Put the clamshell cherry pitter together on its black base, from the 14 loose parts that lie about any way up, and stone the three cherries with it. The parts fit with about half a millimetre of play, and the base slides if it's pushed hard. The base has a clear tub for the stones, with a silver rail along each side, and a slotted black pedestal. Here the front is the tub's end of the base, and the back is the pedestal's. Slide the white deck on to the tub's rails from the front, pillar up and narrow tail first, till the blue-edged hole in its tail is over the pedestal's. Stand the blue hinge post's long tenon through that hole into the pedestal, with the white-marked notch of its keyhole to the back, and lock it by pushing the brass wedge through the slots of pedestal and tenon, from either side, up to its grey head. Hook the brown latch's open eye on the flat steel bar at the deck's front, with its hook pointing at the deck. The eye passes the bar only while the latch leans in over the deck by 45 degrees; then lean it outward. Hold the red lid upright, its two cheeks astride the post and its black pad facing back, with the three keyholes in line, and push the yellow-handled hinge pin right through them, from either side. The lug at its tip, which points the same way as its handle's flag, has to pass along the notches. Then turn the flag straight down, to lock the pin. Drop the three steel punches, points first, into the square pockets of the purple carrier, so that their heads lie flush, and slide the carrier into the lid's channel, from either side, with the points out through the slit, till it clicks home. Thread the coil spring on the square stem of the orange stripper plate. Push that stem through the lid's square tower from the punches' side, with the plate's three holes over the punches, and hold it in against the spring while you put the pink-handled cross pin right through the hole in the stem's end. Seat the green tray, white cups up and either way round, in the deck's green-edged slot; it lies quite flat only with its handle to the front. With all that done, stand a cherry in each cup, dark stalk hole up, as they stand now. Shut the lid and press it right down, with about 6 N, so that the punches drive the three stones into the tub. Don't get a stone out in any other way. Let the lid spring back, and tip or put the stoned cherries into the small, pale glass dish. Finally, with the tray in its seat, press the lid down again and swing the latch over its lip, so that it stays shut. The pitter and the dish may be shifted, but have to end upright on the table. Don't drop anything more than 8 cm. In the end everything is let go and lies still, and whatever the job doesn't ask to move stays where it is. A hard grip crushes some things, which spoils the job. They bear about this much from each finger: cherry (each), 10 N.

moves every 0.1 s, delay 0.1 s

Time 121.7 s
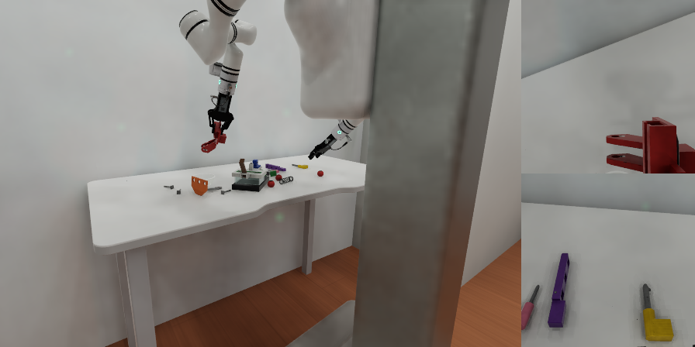C515 R559558539454570555576499565041e639479465 L464526492474593526593516534023e467462424

R501503501 L529493504499485491490
L530494504499484491490
L530495503498483491490
L529495504498484492490
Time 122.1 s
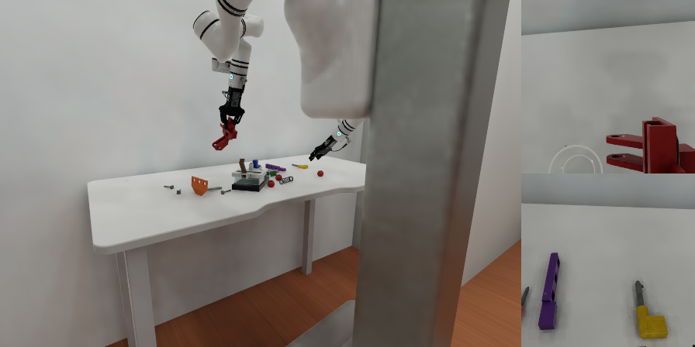C515 R559559539454570554576500564041e638480464 L475523494481596519582505557023e474459432

L528496503497484492490
L527497503497484493490
L526498503497484493490
L525499502497484493490e512486513
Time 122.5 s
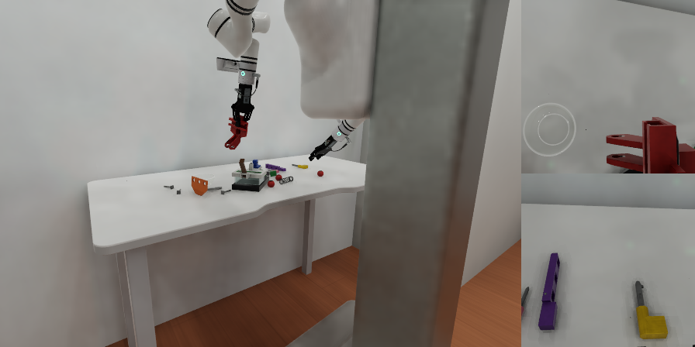C515 R559559539454570554577500564041e638480464 L484521496487598513567499574023e480456438

L523500501496483493490e511485512
L519499503497483494490
L519500503497482495490
L519503502496483495490
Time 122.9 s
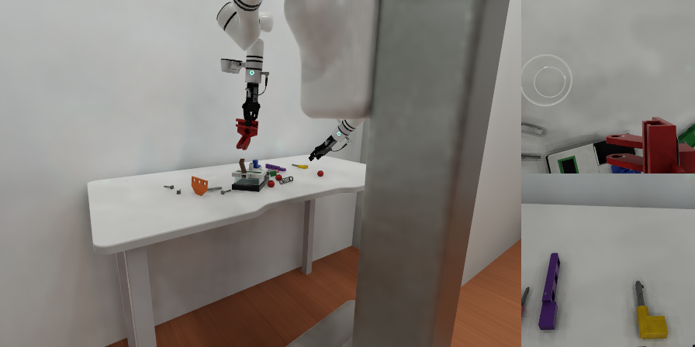C515 R559559539454570554576500564041e638480464 L494521497494600505541497591023e486450443

L517504502495484495490
L511503500497491497490
L508505500499497499490
L507508500
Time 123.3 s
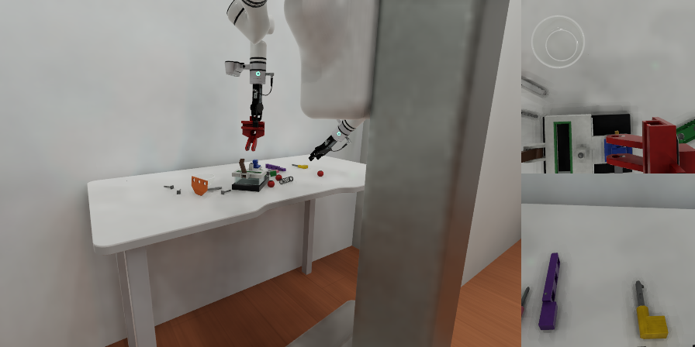C515 R559559539454570554576500564041e638480464 L498522497498600501527499596023e491447446

L507508499
L506507499499499499490e500498501
L506508499e500497501
L504505501
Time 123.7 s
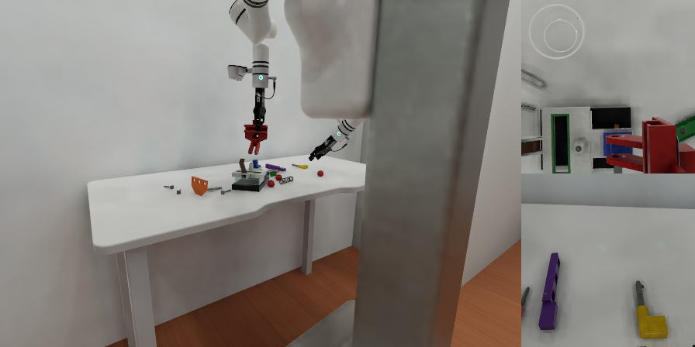C515 R559559539454570554576500564041e638480464 L501525497499600500526500597023e492447446

L504505501
L503504499
L502503499
L501502499
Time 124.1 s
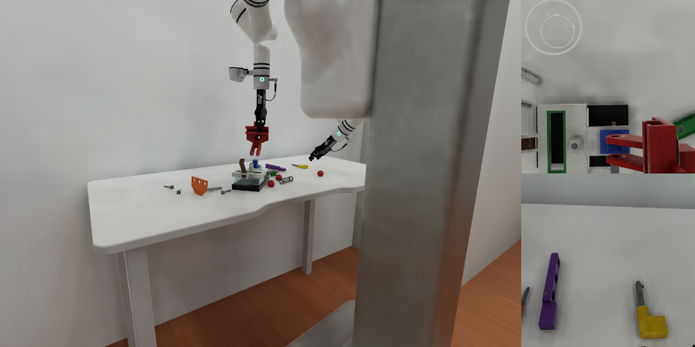C515 R559559539454570554576500564041e638480464 L501526498499600500526500597023e493446446

L501501498
L501501498
L501502498
L500502499
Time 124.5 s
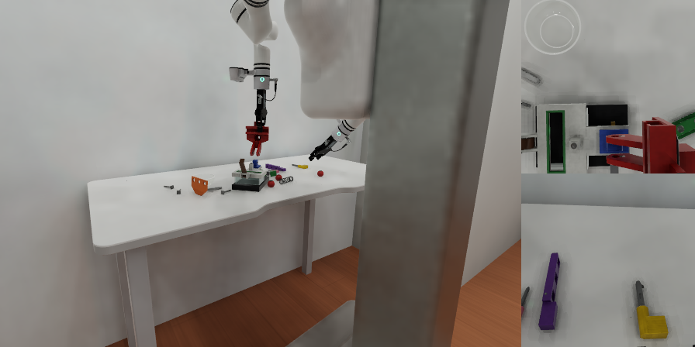C515 R559559539454570554576500564041e638480464 L502526498499600500526500597023e493446446

L500501499
hold
hold
hold
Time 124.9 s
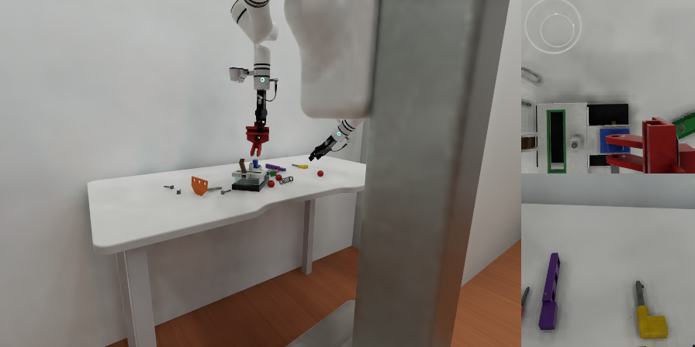C515 R559559539454570554576500564041e638480465 L502527498499600500526500597023e493447446

hold
R493505509
R485510518
R482510520
R484509516
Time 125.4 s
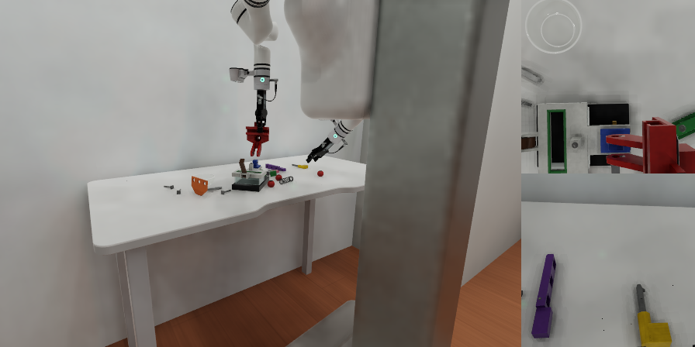C515 R556562543455571554577500564041e634482469 L502527498499600500526500597023e493447446

R490507510
R492506508
R494507508
R494506507
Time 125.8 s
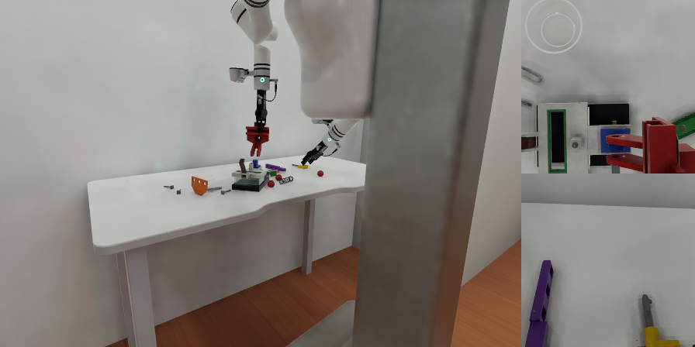C515 R552566547454571554576500565041e629484473 L502527498499600500526500597023e493447446

R495504505
R496503504
R497504505
R496504505
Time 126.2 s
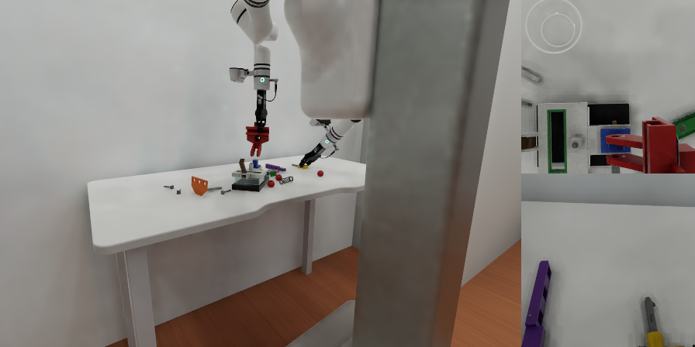C515 R551568549454571554576500565041e627485474 L502527498499600500526500597023e493447446

R497502504
R498501503
R499502503
R499501502500500500494
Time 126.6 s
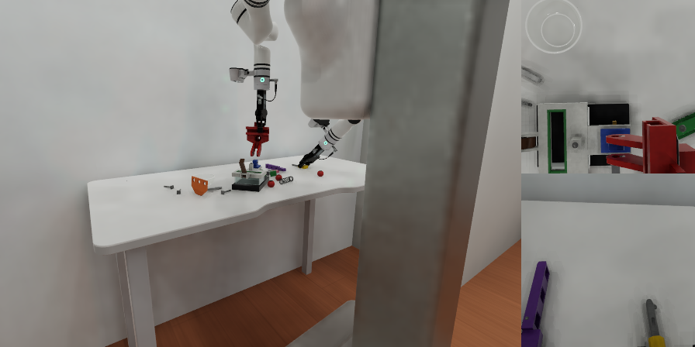C515 R550569550454570554576500565041e625485476 L502527498499600500526500597023e493447446

R498500502500500500494
R499500501501500500478
R501500501500500500481
R501500500500500500487
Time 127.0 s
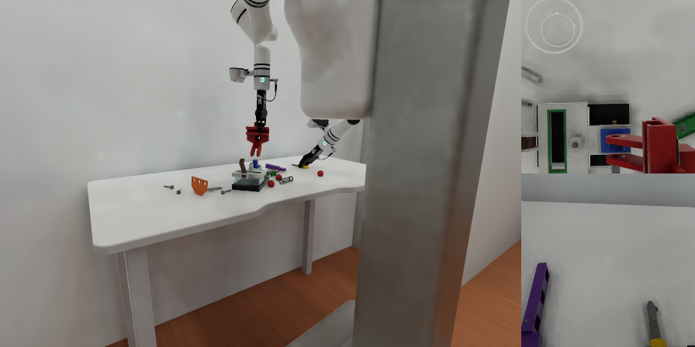C515 R549570551454570554576500565031e624485476 L502527498499600500526500597023e493447446

R501500501500500500487
R500500500500500500487
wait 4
R500490500 L501503500
R500480499 L501507500
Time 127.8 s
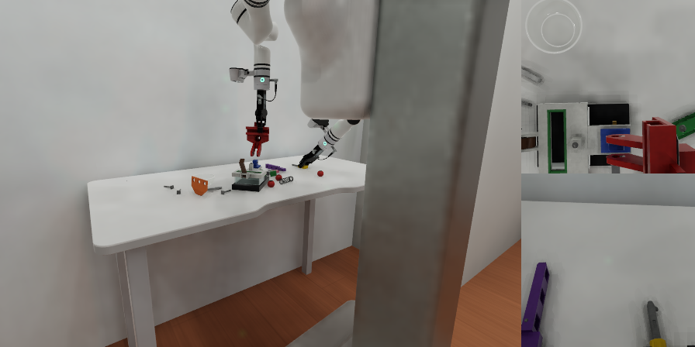C515 R549568551454571554576500565031e625485476 L502527498499600500526500597023e493447446

R494478488500497500490 L501506500
R490482477500494499490 L500502500
R491486478500494499490
R491488478500493499490
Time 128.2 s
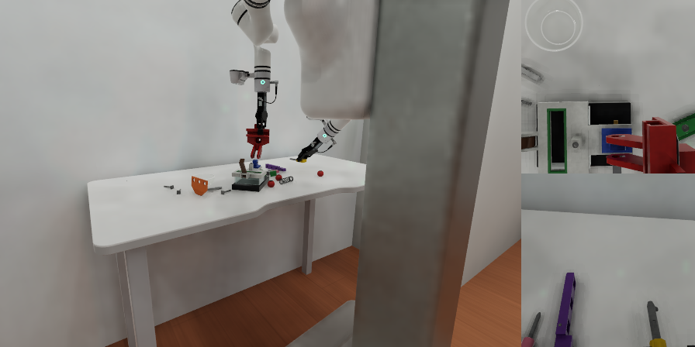C515 R546561545451571552573500569031e629483476 L502529497499600500526500597023e493447446

R488489473499492499490
R485488470499492500490
R492493482500495500490
R492495481500494499490
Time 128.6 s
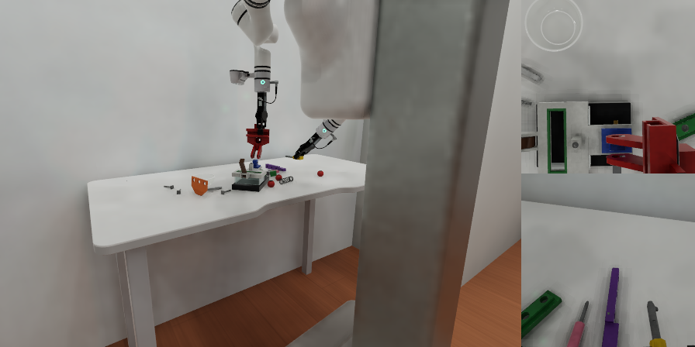C515 R540556533446571545565501576031e632481475 L502529497499600500526500597023e493447446

R488493474500492499490
R483490468500491500490 Le496496500
R491495481500495500490 Le495495500
R491496481500495500490 L501498502
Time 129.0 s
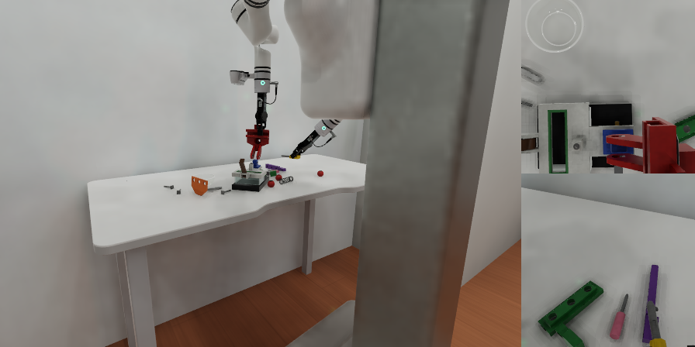C515 R535553523443572539557500582031e633481475 L502529497499600500526500597023e493447446

R487496473500492500490
R482494467500490501490
R489496481500494500490e498503495
R489498480500495500490e497505493
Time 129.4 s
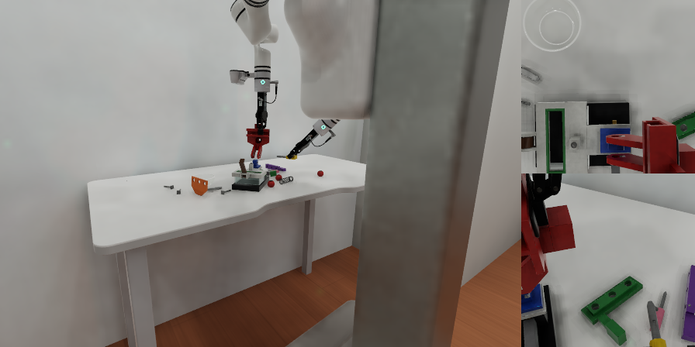C515 R530552513439572533547499588031e633481474 L502529497499600500526500597023e493446446

R485499472500493501490
R482498466500491501490
R488498480500495501490
R488499481500495501490
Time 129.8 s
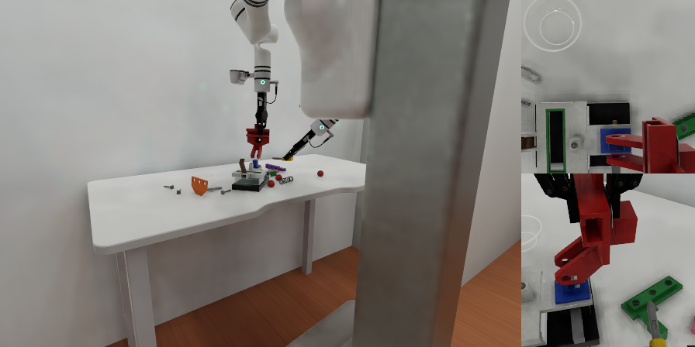C515 R526552503436572527539500592031e631483473 L502529498499600500526500597023e492446446

R488501478501493501490
R487501476500493501490
R489501482500495501490
R493500490501497501490
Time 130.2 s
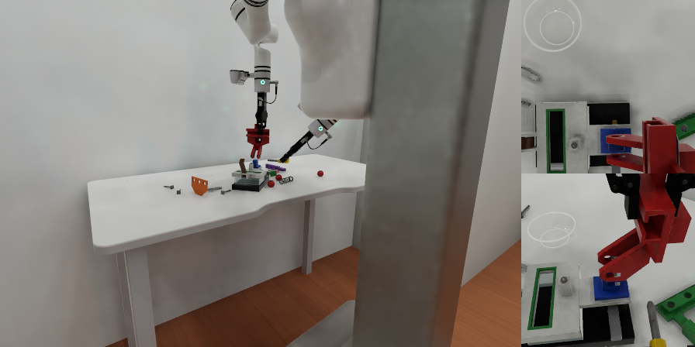C515 R521552494433571522532500595031e630484472 L502529498499600500526500597023e492446446

R494500492501497501490
R494501491 Le496496500
R494502491500497500490 Le496495500
R495501492
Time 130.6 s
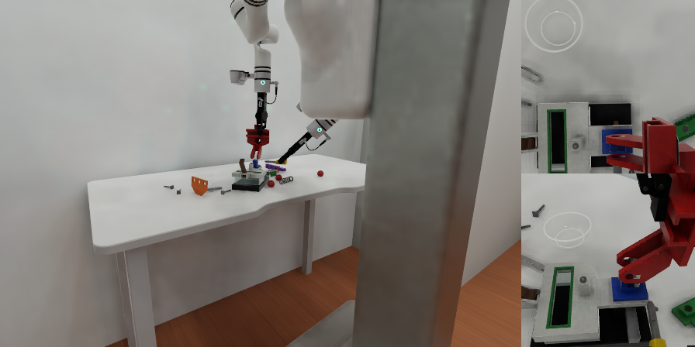C515 R519553491432571520528500596031e629485471 L502529497499600500526500597023e492445446

R495501493500498501490
R496500494
R496500498
R493500500
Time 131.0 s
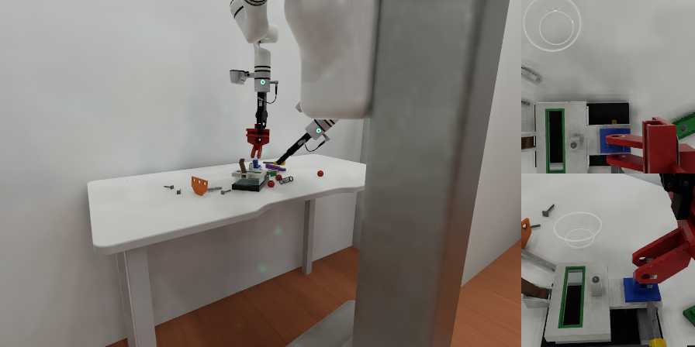C515 R518553488431570518526500597031e628485471 L502528498499600500526500597023e492445446

R494500500
R496499500
hold
hold
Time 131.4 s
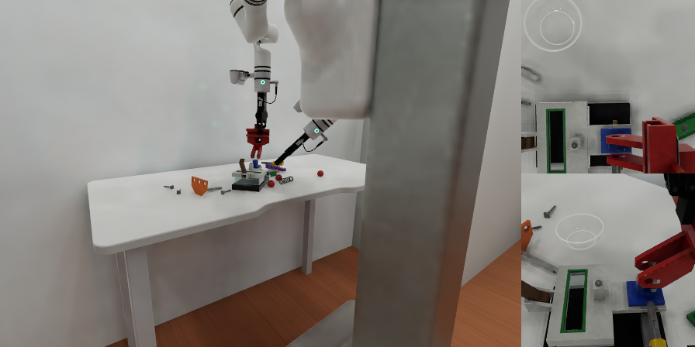C515 R516553488431570518526500597031e627486471 L502529498499600500526500597023e491445446

hold
L500501500501500499490
L499502500502500499490
L498503499
L499502499501500500490
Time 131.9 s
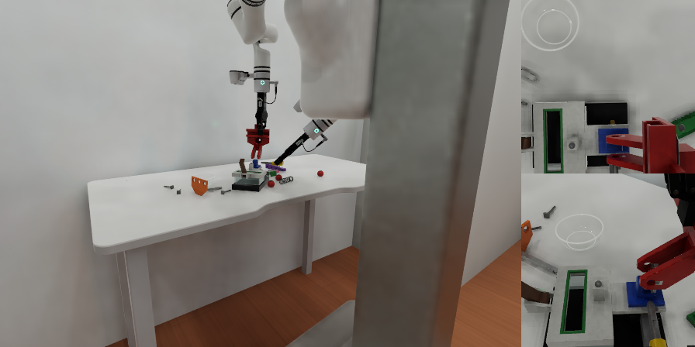C515 R516553488431570518526500597031e627486471 L502529498500600502526498597023e490446445

hold
L500502499
L499502499
hold
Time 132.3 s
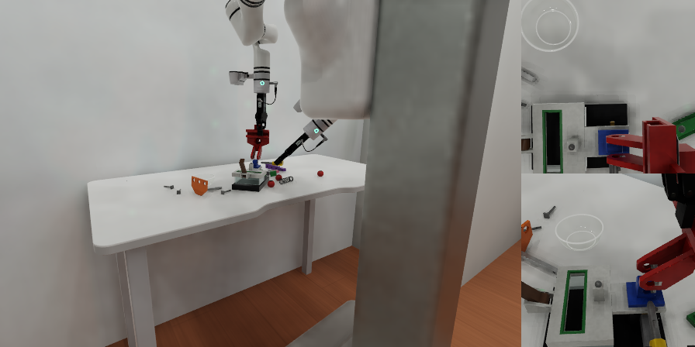C515 R516553488431570518526500597031e626486471 L502529498500600502526498597023e489447445

L500502500
L501502501
L501503500
L502503499
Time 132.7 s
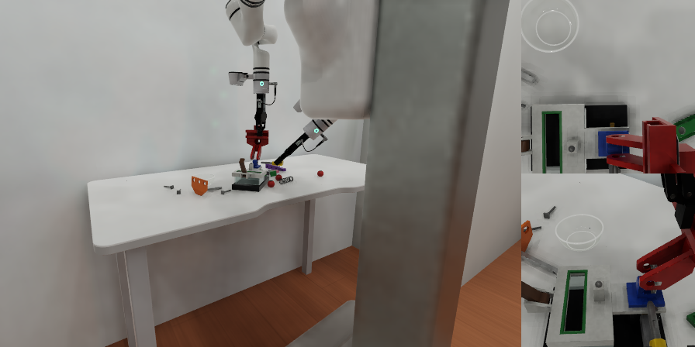C515 R516553488431570518526500597031e626486471 L502530498500600502525498597023e489447445

L501503499e496497500
L501502499e496497500
L501499501
L500501500
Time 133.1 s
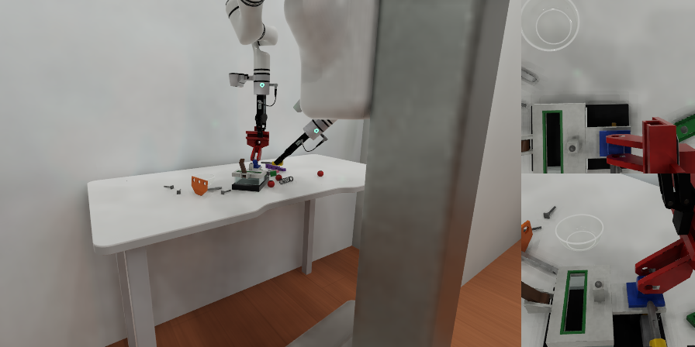C515 R516553488431570518526500597031e626486471 L502531498500600502526498597023e488446445

hold
L500502499
L501503500
L501503500
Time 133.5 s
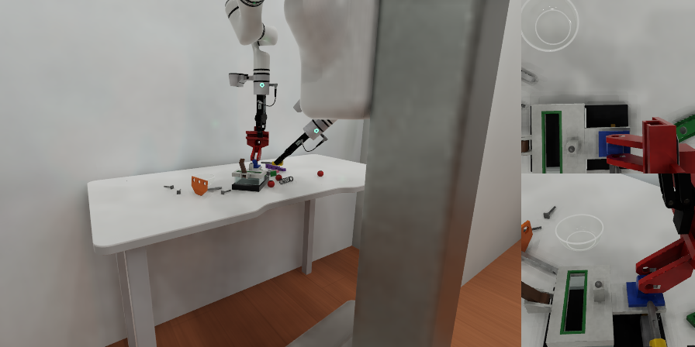C515 R516553488431570518526500597031e626486471 L502531498500600502526498597023e488446445

L501502500
hold
hold
hold
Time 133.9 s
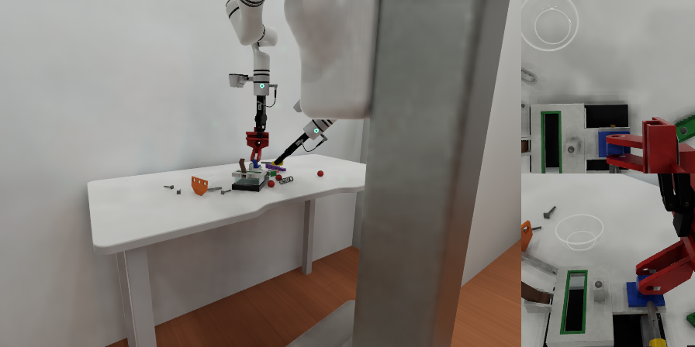C515 R516553488431570518526500597031e626486471 L502531498500600502526498597023e489446445

L500503500
L500506500
L500507499
L499508498500500499490
L499506499
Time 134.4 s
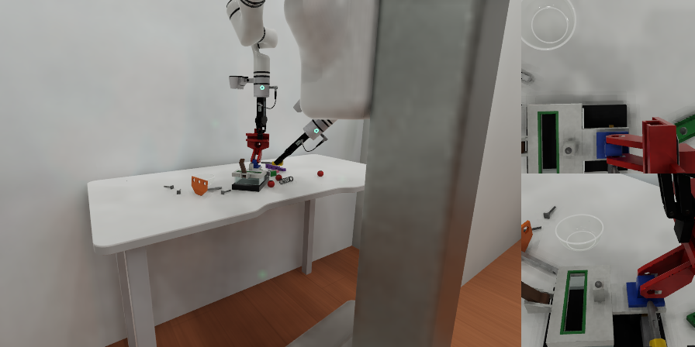C515 R516553488431570518526500597031e626486471 L502534498501600503526497597023e489447445

L499504499
L500502499
hold
hold
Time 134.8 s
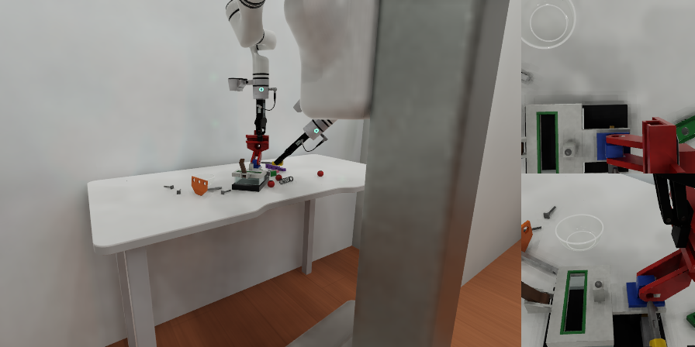C515 R516553488431570518526500597031e626486471 L502534498501600503526497597023e489448445

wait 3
R498500500500499499490
R496499501
R497499502
R498500501
hold
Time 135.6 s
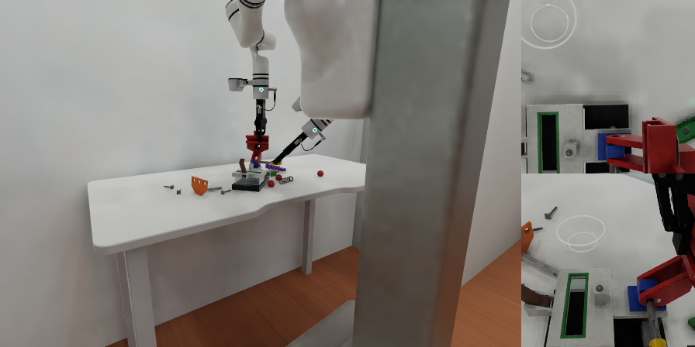C515 R515553489431571518525500597031e625486473 L502535498501600503526497597023e489448444

R499500500
R499500501
R499500501
R499501501
